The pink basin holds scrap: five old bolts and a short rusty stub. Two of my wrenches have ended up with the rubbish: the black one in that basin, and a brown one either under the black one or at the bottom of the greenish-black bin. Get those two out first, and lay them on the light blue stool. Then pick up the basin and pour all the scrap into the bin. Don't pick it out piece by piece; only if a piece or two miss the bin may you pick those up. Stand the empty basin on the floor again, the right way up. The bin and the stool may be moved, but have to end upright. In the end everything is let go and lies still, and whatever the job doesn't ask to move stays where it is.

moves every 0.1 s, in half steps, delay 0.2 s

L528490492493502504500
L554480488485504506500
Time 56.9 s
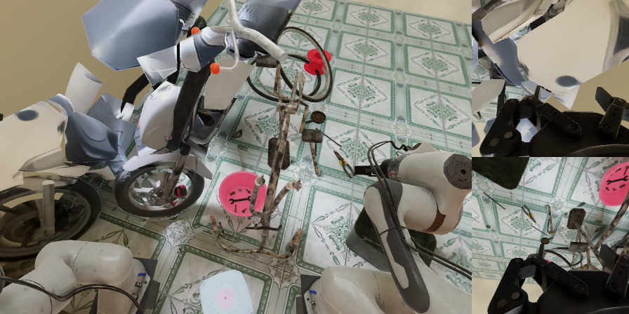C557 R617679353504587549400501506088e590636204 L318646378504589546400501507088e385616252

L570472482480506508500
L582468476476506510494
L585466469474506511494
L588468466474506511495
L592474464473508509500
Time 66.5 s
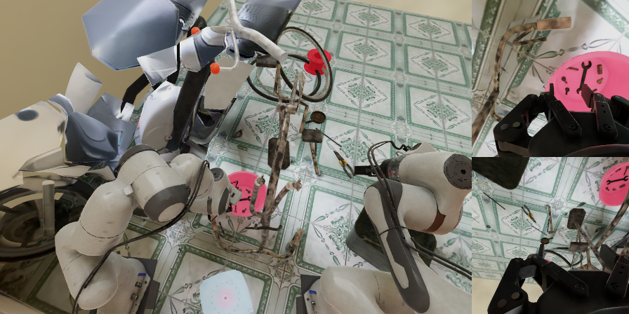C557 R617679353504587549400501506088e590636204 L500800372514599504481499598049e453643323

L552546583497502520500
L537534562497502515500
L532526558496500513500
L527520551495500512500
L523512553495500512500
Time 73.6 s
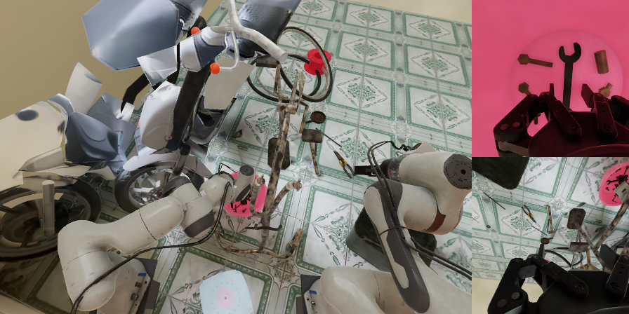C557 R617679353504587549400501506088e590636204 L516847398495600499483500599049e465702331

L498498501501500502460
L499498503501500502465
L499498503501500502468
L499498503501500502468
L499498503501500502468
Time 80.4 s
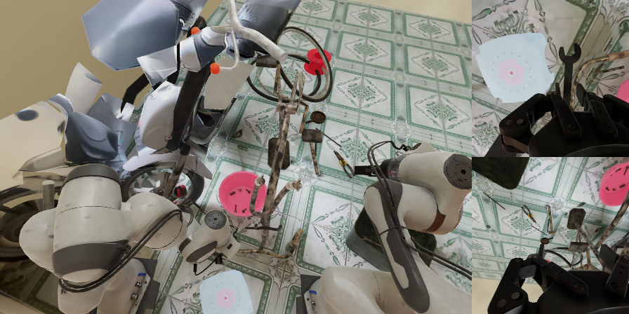C557 R617679353504587549400501506088e590636204 L490778306499600492494508599032e436617290

L515540411507502505490
L518548414509502504490
L524560420509502504490
L526564428509502504490
L526564437508502503490
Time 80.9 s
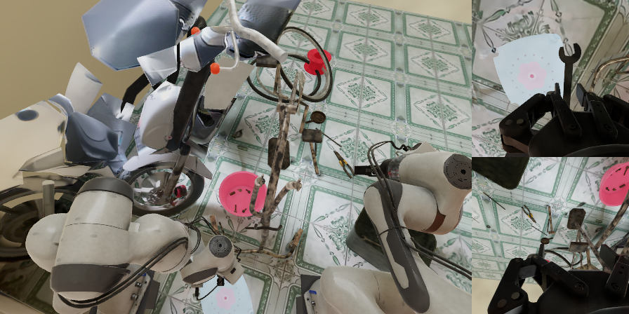C557 R617679353504587549400501506088e590636204 L492782289496600494495506600032e441619284

L524558451508502503490
L518552466505500502490
L516546478
L514538488
L512532489
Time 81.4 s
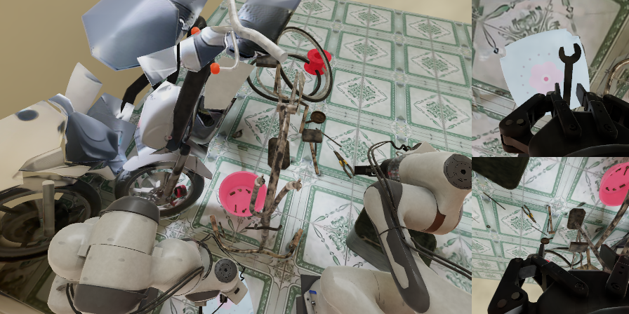C557 R617679353504587549400501506088e590636204 L494792278495600498497502600032e451626277

L511528487503500501490
L511524486
L511522486
L510518488
L508516489
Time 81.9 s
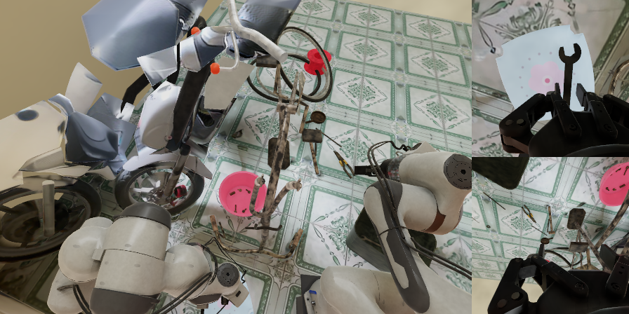C557 R617679353504587549400501506088e590636204 L495797277494600499497501600032e456630276

L507514492
L507512492
L505508493
L505506493
L505502493
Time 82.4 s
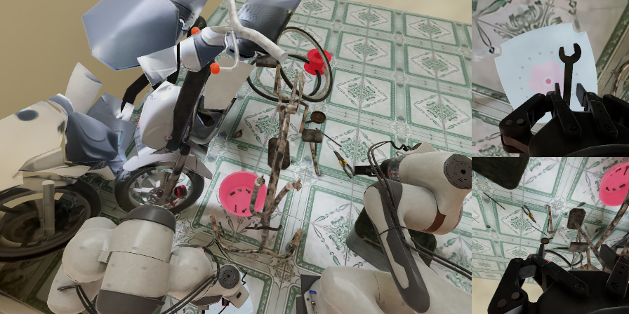C557 R617679353504587549400501506088e590636204 L496799276494600499497501600032e457632275

L505502493
L505502493
L503502494
L503502496
hold
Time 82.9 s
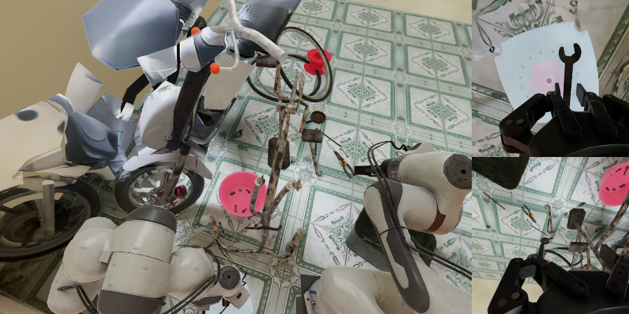C557 R617679353504587549400501506088e590636204 L496800276494600499497501600032e458633275

hold
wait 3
L501514502
L501526502
L499536503
L500530500
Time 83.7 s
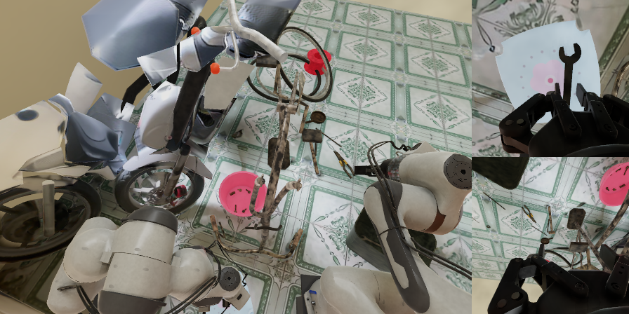C557 R617679353504587549400501506088e590636204 L496800275494600499497500600032e459633275

L500530500
L502524499
L504522498
L502520499
L502520499
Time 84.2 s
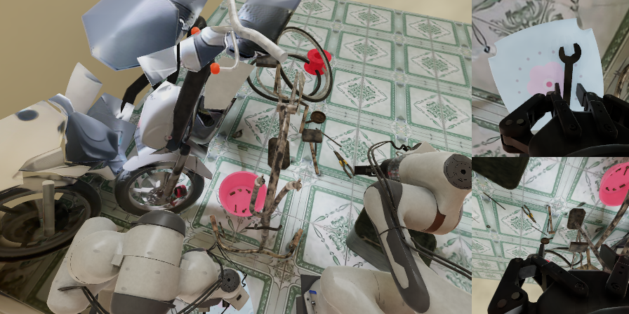C557 R617679353504587549400501506088e590636204 L496805276494600500497499600032e462638274

L502520499
L502516499
L502512499
L502508499
L502504499
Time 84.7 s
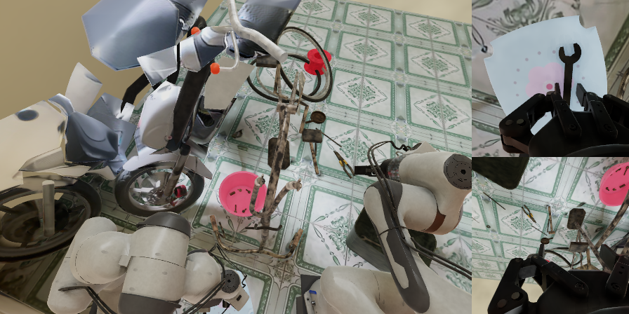C557 R617679353504587549400501506088e590636204 L496809276494600501497499600032e464640275

hold
L500500500497500499517
L500500500497500499517
L499500503500500500517
L497500504500500500509
